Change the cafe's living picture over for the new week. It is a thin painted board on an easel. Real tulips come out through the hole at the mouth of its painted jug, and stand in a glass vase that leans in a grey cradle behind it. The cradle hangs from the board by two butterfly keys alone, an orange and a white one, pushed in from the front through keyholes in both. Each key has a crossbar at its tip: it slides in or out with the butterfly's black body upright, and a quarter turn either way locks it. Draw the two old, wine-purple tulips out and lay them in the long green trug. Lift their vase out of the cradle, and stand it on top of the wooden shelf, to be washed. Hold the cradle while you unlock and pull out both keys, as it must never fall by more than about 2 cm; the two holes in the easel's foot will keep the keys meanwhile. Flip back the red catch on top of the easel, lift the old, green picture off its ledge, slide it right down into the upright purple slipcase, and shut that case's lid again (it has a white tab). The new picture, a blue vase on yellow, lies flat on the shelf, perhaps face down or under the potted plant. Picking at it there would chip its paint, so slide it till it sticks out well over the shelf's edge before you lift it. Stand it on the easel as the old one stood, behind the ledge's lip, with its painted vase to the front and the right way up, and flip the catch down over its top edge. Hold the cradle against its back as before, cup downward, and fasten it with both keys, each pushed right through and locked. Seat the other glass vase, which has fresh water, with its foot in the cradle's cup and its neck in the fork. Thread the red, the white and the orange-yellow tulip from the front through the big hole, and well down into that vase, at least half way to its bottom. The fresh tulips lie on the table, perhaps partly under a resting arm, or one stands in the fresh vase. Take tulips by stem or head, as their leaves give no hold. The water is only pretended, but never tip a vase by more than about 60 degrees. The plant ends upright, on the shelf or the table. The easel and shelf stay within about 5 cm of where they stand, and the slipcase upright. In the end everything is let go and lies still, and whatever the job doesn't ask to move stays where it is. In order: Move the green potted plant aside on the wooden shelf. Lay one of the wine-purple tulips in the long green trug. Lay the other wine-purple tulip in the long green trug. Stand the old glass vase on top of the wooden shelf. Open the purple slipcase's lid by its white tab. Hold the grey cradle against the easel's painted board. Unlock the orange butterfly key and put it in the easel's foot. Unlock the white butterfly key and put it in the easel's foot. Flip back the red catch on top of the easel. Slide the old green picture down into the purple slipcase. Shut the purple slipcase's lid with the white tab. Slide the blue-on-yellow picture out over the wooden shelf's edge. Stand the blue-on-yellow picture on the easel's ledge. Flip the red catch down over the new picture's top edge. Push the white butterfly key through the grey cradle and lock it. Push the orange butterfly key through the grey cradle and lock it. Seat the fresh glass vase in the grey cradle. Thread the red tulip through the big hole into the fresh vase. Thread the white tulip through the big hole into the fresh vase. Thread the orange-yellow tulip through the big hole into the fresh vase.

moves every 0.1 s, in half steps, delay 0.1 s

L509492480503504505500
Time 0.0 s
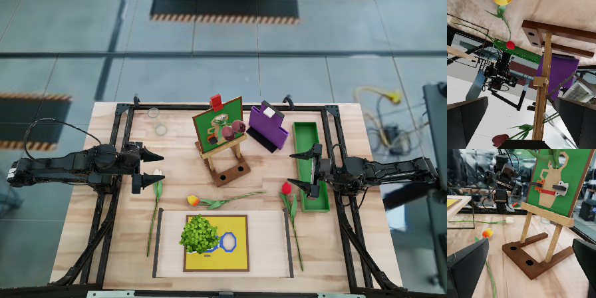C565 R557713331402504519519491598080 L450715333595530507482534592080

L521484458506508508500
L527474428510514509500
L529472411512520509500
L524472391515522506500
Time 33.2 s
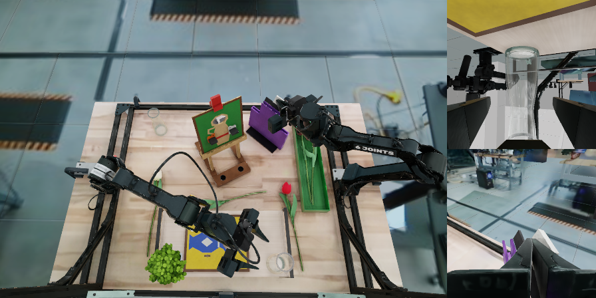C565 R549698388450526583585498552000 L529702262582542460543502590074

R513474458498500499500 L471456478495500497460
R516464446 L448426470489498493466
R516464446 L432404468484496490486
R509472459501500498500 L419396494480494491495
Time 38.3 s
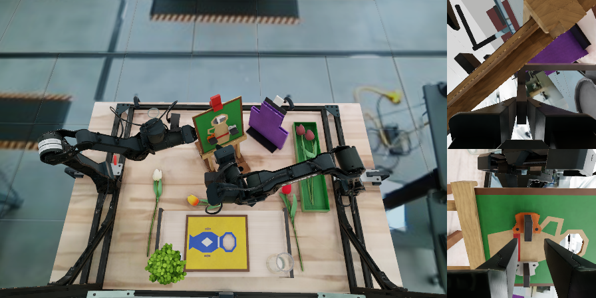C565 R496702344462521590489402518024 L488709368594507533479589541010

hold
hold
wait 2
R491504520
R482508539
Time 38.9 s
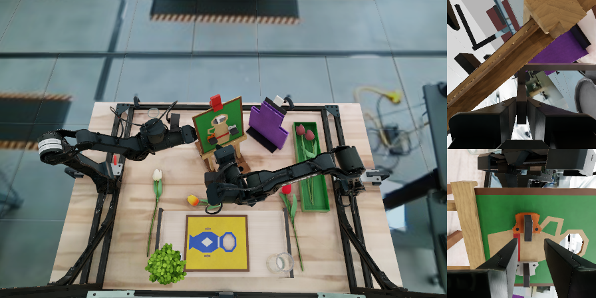C565 R496702344462521590489402518024 L488709368594507533479589540010

R477508548
R479510542
R489506526
R496504509
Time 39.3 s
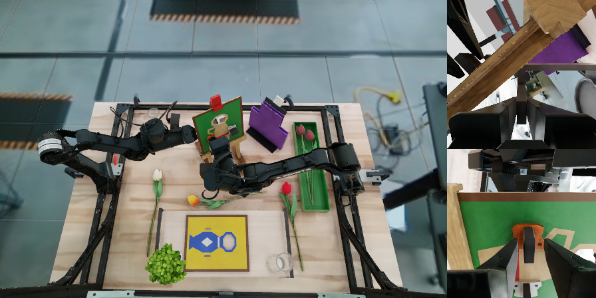C565 R492703353463521590489402518024 L488709367594507533479589540010

R500502500498500499475
R501500498498500499475
R500498500500502500486
R500500500500500500492
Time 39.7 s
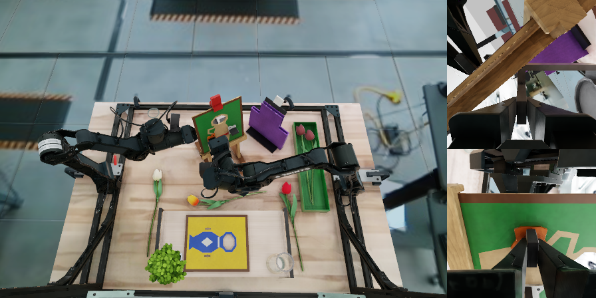C565 R492704353463522590488402519008 L488709367594507533479589540010

R500498500500500500492
R500500500500500500492
hold
hold
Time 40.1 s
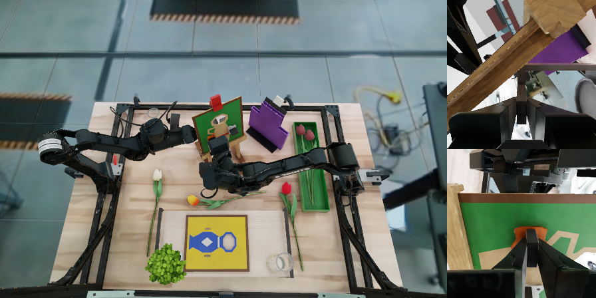C565 R492704353463522590488402519008 L488709367594507533479589540010

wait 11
R500500500509496482492
R500500500518492463492
R500500500530486440492
R500500500537484427492
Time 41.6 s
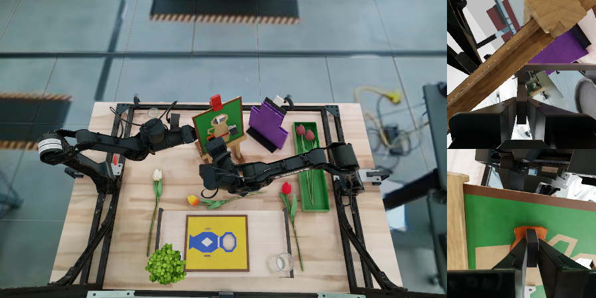C565 R492704353463520590472405510008 L488709368594507533479589541010

R500500500541482420492
R499502502542482418492
R499502502540482415492
R500500500540482415492
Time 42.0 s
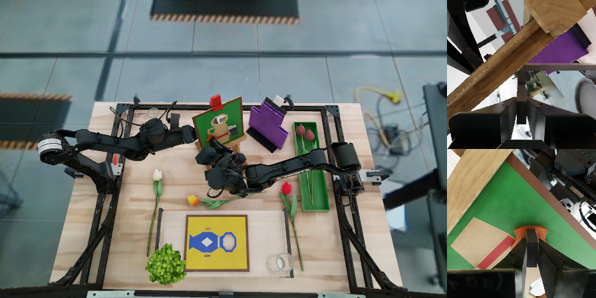C565 R492704353460515590427435479008 L487709368594507533479589541010

R500500500539482421492
R500502500537484427492
R500502500527488445492
R500500500518492461492
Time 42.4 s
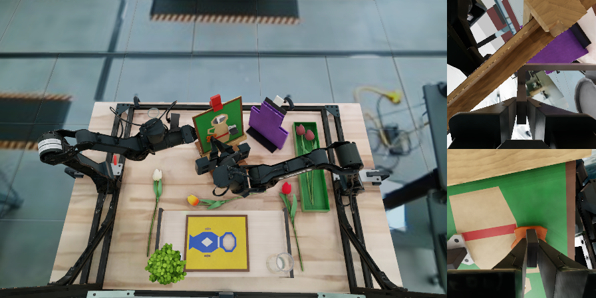C565 R492704353457513589410488458008 L487709368594507533479589541010

R500500500508496484492
R499502502503498495492
R503500495
R507498487
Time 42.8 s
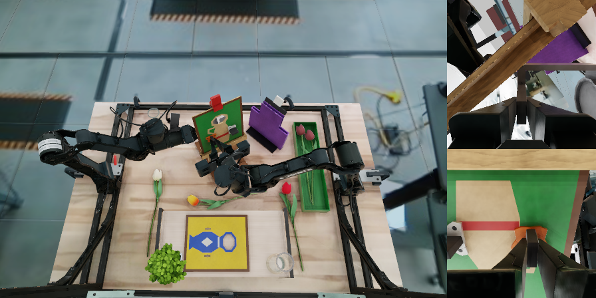C565 R492704353456513589411501455008 L487709368594507533479589541010

R505498489
R503500497
hold
hold
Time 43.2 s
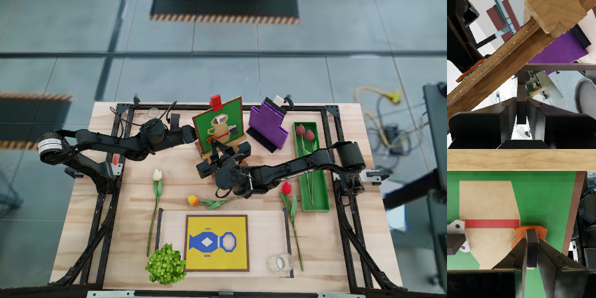C565 R493704352456513589411501455008 L488709368594507533479589540010

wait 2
R505498487
R513496474
R517492467499500498492
R517498465
R512504470496494491492
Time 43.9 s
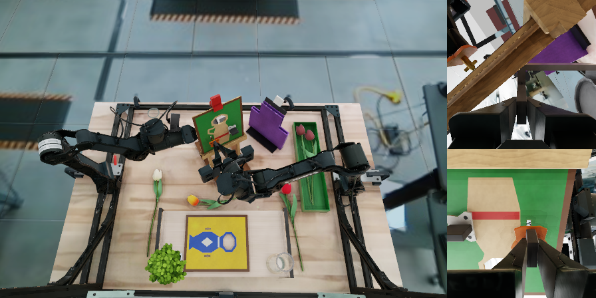C565 R495703347456514589411501455008 L488709368594507533479589540010

R507512479495490486492
R505534481485480469492
R505552474474472456492
R507574473454474447492
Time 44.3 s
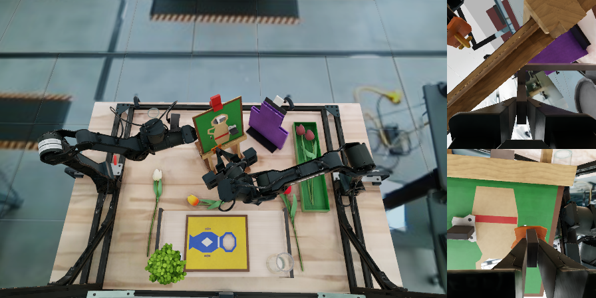C565 R497706342451527583416510447008 L488709368594507533479589540010

R508586475439480447492
R511592482428494452492
R508594486423506455492
R505586489419520462492
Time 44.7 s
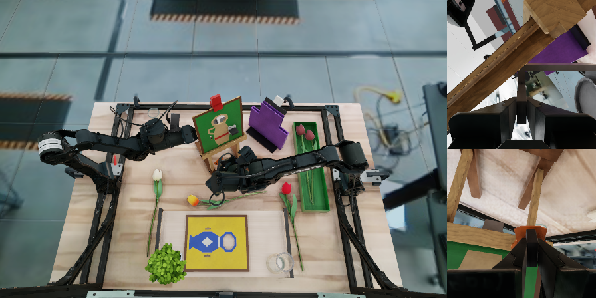C565 R499722338461573556426512434008 L488709368594507533479589540010

R506584493420528467492
R507568496433530472492
R508554494446526478492
R503542495467518485492
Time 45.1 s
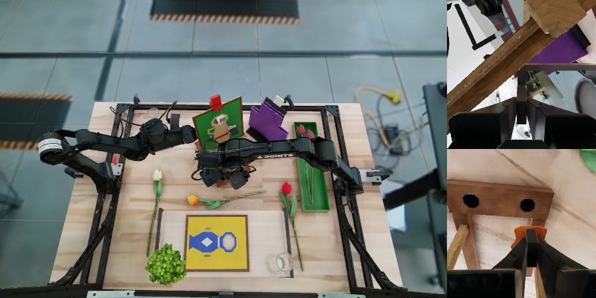C565 R501737337488598517415498448008 L488709368594507533479589540010

R503538497480510491492
R501538498493504496492
R501540498
R501526498
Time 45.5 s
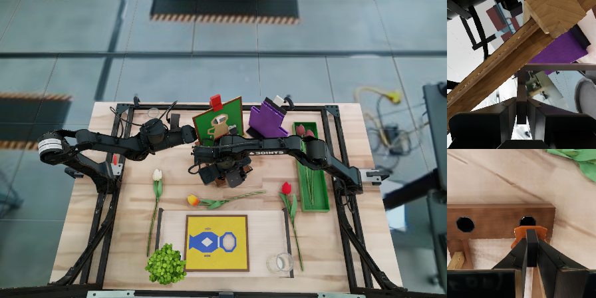C565 R501744336493600505411496454008 L488709368594507533479589540010

R501512498
R502504501
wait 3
R501506498
R499510498
R500510500
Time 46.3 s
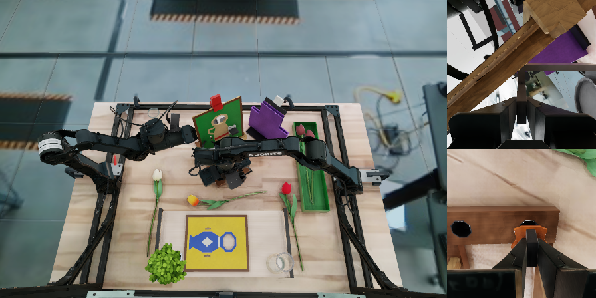C565 R501746336494600505411497454008 L488709368594507533479589540010

R500510500
R500508500
R500512500
R500510500
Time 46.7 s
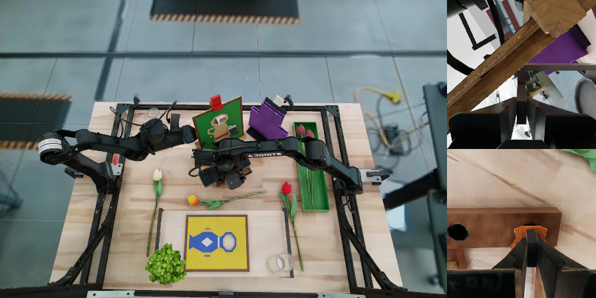C565 R501748336494600505411497454008 L488709368594507533479589540010

R500510500
R501510498
R500510500
R500510500
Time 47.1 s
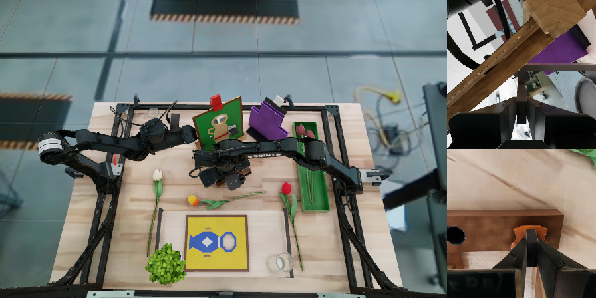C565 R501750336494600505411497454008 L488709368594507533479589540010

R500510500
R500510500
R500510500
R500508500
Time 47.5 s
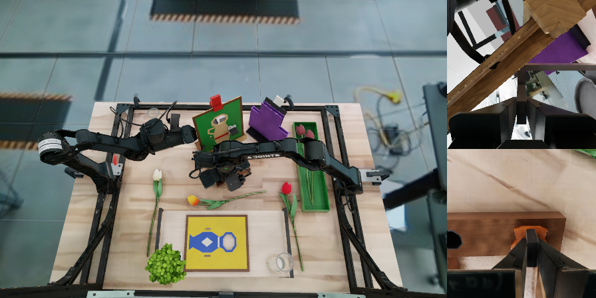C565 R501752336494600505411497454008 L488709368594507533479589540010

R500506500
R500500500
hold
hold
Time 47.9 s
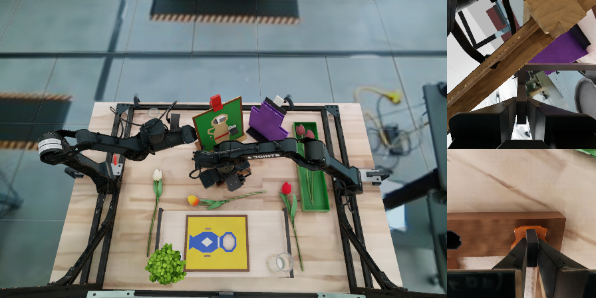C565 R501752336494600505411497454008 L488709368594507533479589540010

hold
hold
R500502500500500500516
R500502500500500500516
R500500500499500502513
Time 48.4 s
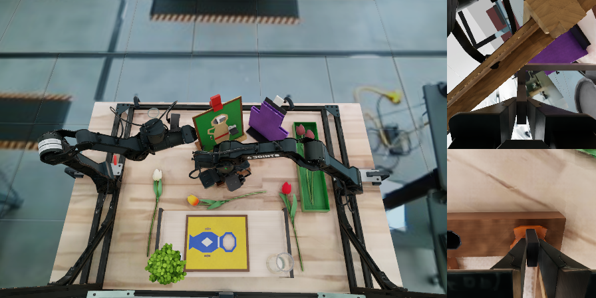C565 R501752336494600505411497454015 L488709368594507533479589540010

hold
hold
hold
hold
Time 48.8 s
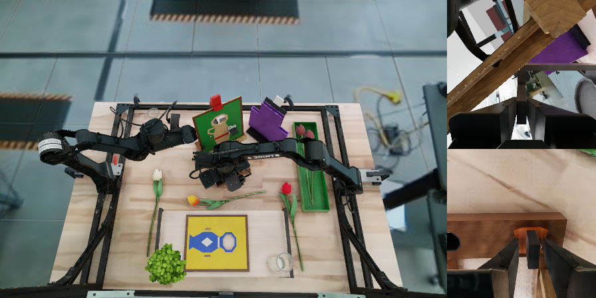C565 R501752336493600505411497454022 L488709368594507533479589540010

R502474499
R505452497
R504446499504502501500
R504456501505506503500
R506462508516516510500
